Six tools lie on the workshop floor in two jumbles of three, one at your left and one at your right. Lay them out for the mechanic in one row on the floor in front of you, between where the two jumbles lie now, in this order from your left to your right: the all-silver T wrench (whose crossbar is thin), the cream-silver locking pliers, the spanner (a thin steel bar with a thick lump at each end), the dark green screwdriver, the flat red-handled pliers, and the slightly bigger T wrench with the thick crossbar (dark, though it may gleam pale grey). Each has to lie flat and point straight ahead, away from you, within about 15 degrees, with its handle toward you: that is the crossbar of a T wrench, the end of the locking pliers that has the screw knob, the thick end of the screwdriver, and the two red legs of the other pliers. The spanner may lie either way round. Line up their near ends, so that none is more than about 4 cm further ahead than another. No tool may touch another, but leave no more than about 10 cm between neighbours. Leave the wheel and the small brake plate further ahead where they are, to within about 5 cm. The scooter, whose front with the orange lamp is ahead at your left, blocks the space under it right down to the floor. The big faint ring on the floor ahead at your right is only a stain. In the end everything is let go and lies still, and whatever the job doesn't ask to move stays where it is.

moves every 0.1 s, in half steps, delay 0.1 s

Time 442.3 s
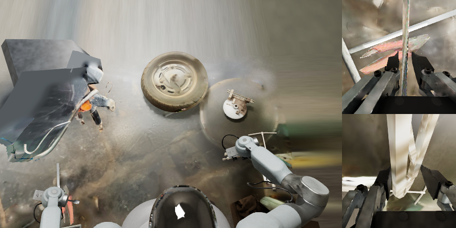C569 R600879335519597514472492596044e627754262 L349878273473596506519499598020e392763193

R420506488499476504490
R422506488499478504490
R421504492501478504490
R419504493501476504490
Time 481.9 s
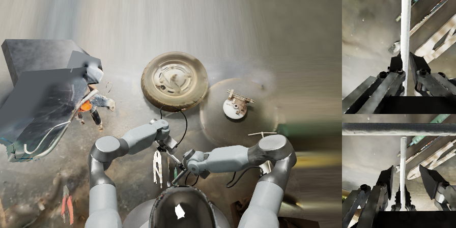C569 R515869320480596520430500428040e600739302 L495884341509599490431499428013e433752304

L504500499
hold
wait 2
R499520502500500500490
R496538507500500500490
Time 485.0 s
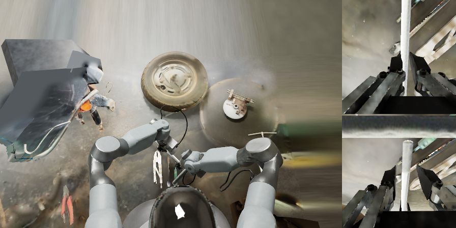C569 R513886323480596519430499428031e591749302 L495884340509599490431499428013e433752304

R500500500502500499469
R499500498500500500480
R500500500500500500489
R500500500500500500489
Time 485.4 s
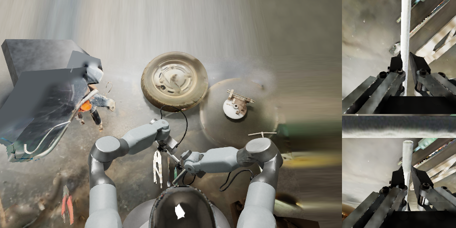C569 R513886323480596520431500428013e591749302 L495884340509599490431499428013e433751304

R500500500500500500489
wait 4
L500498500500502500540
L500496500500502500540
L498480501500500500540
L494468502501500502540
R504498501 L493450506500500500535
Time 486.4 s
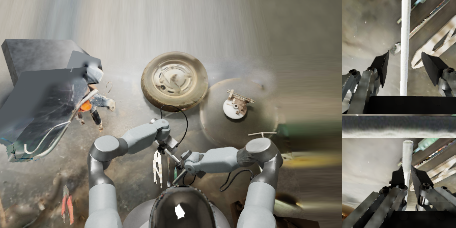C569 R513886323480596520431500428013e592749302 L495880341509599491431499428061e431749304

R512498499 L495440503500502500524
R520498499499500498490 L475462499502504499510e459484493
R525498500 L462488490502506499500e455498485
R525498501498502501490 L440502479499506502500
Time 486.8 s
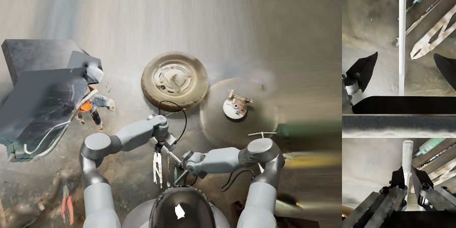C569 R516886322481596519430500428013e593749301 L492872342509599492429501429085e425745304

R527498501498504501490 L437498480501508502500
R525496501500506500490 L429498482502508501500
R523496500500506500490 L428500480500508500500
R525498500498508501490 L434500477500510500500
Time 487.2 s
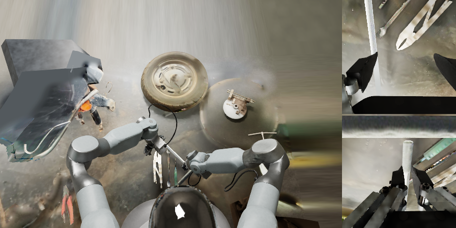C569 R521886322481596518428499430013e597747300 L479872338508599492426501433085e414742301

R525498501498508501490 L432500479502508501500
R523496502498508501490 L433502475502508501500
R521496501498510501490 L433502473501508502500
R521496502500510500490 L434502470501508502500
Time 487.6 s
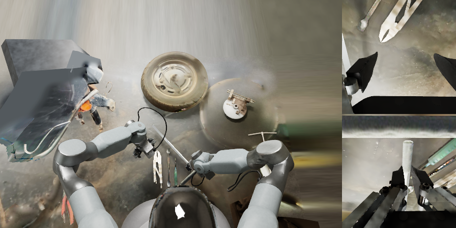C569 R527886321482597518424498435013e600747298 L465872334507599493422501437085e404739296

R523498502500508500490 L434502472501508502500e453494465
R524498496498508501490 L435502468501510502500e452494461
R524498496498508501490 L437502467500508500500
R522498498500508500490 L439504465500508500500
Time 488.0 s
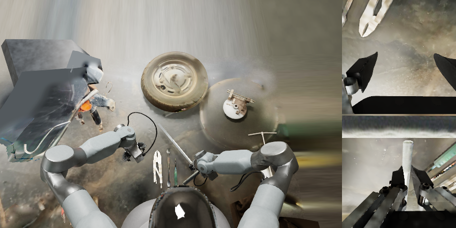C569 R532886320484597518421498439013e604746296 L452872329506600493419501442085e395737290

R522498498500508500490 L435504466502508501500
R522498498500508500490 L437504465502508501500
R524498498500508500490 L437504465501508502500
R524500498500508500490 L437502465500508500500
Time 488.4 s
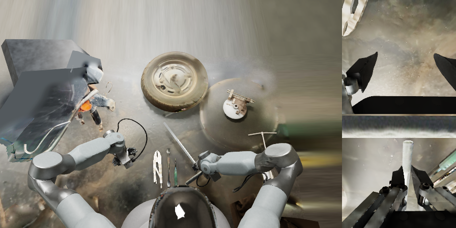C569 R537885320485597519417498444013e607745294 L439872323505600494416502446085e388734283

R524500498500506500490 L437502465500508500500
R522498498500506500490 L436504463501508502500
R522498498500508500490 L438506463501508502500
R524500498498510501490 L438506463501508502500e469494455
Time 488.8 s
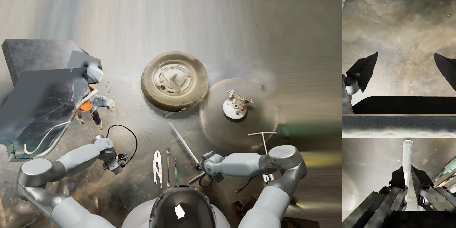C569 R542885319486597519415498448013e610744292 L426873317505600495413502451085e381730276

R524500498498510501490 L438504463501508502500e470494452
R525500500501508502490e521502480 L441504460500506500500
R524500498501508502490e521502480 L440504460500506500500
R524500496500510500490 L437506457501508502500
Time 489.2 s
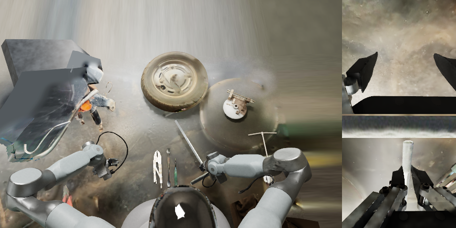C569 R547886319487597519412498453013e614744289 L414873310504600496410502456085e376729267

R520498499500510500490 L439508457501508502500
R521500501501512502490 L440508456501508502500
R525500500500512500490 L439506457501508502500
R526500497498512501490 L439506457501508502500
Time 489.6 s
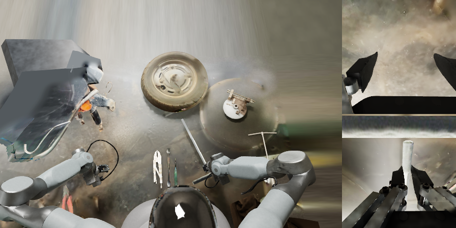C569 R553886318489597520408497461013e617743286 L400874302503600497407502463085e372725259

R522500498501512502490 L438508455499506502500
R524500498501512502490 L438508455499506502500
R524502496498512501490 L438508455501508502500
R524500498500512500490 L437508453501508502500
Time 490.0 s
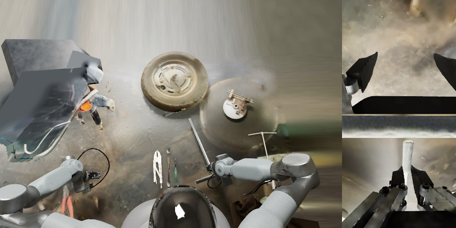C569 R557886317490597520405496468013e619743284 L390875295502600498406502467085e369723253

R525500500502514499490 L439508450499506502500
R526502495500514500490 L439508452499506502500
R523502494501514502490 L439508452501508502500
R524502496502514501490 L438508448501508502500
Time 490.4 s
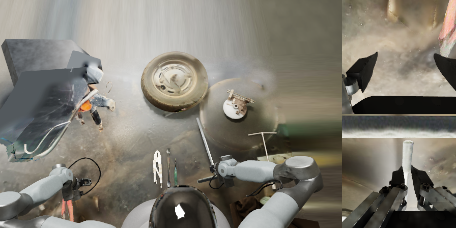C569 R562886316492597521403497477013e622743281 L379877287502600499404501473085e368721248

R523504492500514500490 L440510446499506502500
R522502490500514500490 L442510447499506502500
R523502492502514499490 L443508449501508502500
R522504488502514499490 L442508445501508502500
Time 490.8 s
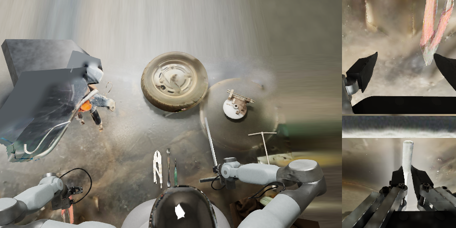C569 R567887314494597523401497487013e624743278 L368878278501600500402501478085e367720243

R517504487502510499490 L446510446499506502500
R510502491501506498490 L463506462
R508502492501506498490 L471504470499504502500e498502484
R504502493502506499490 L472506472
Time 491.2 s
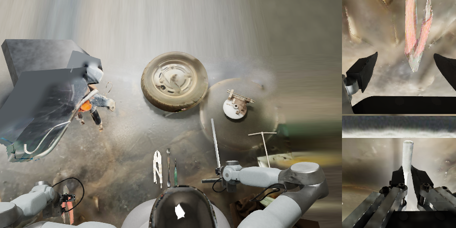C569 R570888312497597524400498494013e625743276 L359880270501600500402501482085e366720241

R504502491 L471506470501502502500
R507500494502504499490 L475504478
R505500497 L481502476498502501500
R505500495501502498490 L484502479
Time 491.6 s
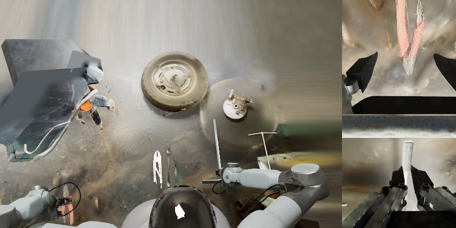C569 R571888311498597525400498497013e626744275 L355881266500600500401500484085e366720239

R503500497 L485502481499502502500
R501502496 L485502481
R501502496502500499490e504506491 L485502481500504500500
R501502496e503506489 L485502483
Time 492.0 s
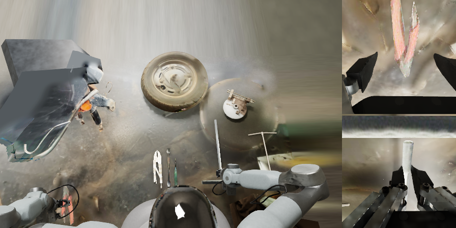C569 R572889310499597526400500497013e626744274 L353881264500600501401500486085e366720239

L488500485
L495500491
L498500492
L498500492
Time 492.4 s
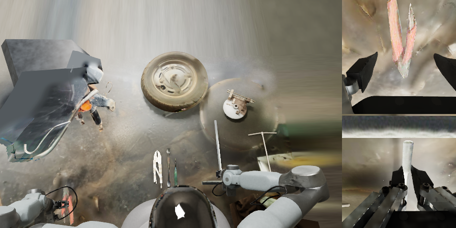C569 R572889309499596526400499498013e626745273 L352881263500600501401500486085e366720239

L498500492
L496500493
L497500495
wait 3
R500518500 L499530498
R500538500 L501560498
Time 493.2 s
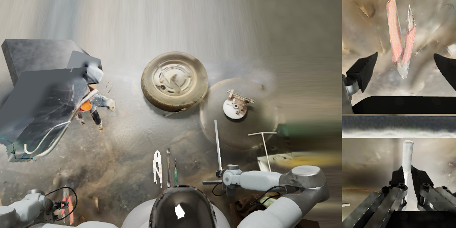C569 R572889309499596526400500498013e626745273 L351882262500600500401500486085e366721240

R499542498 L503566497
R502534499 L495554497
R502526501 L491544498
R501522502 L494536500
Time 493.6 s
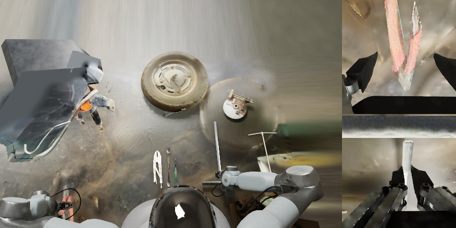C569 R572896309499596526400500498013e623749274 L352894262500600500401500486085e369731247

R498518501 L496528499
R498516501 L498522501
R498512501 L499516504
R498510501 L499514504
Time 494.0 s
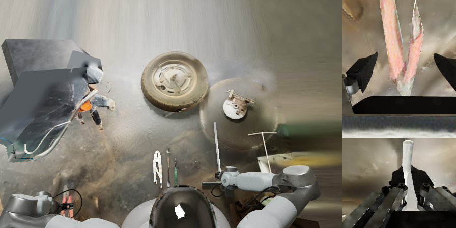C569 R572899309499596526400500498013e622751275 L352899261500600500401500486085e372737250

R496512501 L499514504
R496512501 L501516504
R498508501 L501510504
R498506501 L501508504
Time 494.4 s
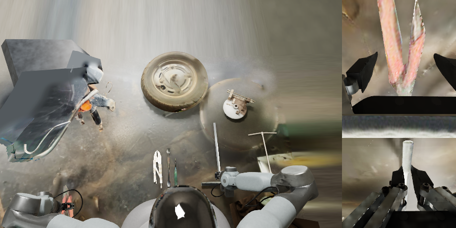C569 R572901309499596526400500498013e621753275 L352902262500600500401500486085e373740251

R496508501 L501508504
R496506501 L503506503
R498502501 L503502503
L503502503
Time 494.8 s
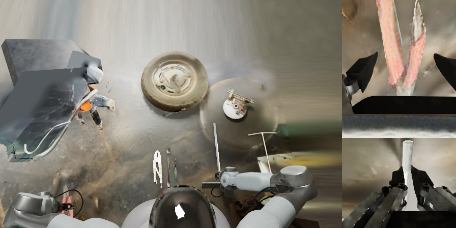C569 R572902309499596526400500498013e620753275 L352903262500600500401500486085e374741252

L503502503
L503502503
L501500504
L501500504
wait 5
R498500501500502500515 L502500501500498500460
R498500501500502500515 L502500501500498500460
R500500500502500499513 L500500500498500501460
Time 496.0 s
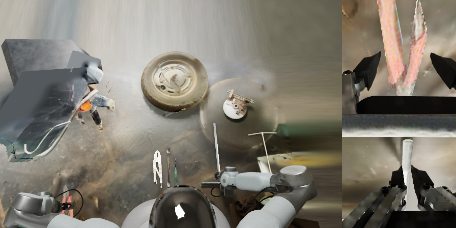C569 R572902310499596527400499499022e620753275 L352903262500600500401500485061e374741252

R501502498500500500505 L499500498499500502460
R502502493 L498500501501500502460
R502502491 L498500501500502500460
R502502493
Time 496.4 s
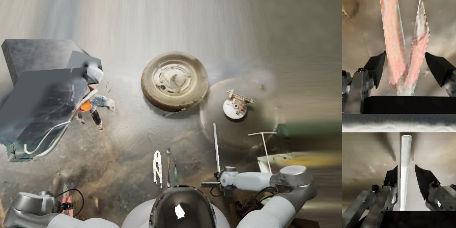C569 R572902310499596527400499499026e620753275 L352903262500600500401500485061e373741252

R502490493 L498488501
R502478493 L498476501
R503444497 L498444499
R503418497 L501418496
